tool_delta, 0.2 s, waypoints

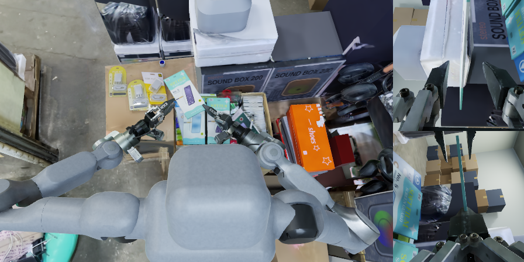R 25 948 417, -77 0 64, 0 -100 0, 3. L -92 950 430, 74 1 67, -1 100 0, 39. Camera 1316, 0 95 32, 100 0 0

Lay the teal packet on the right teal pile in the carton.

R500500500500500500497 L498498513500500500497
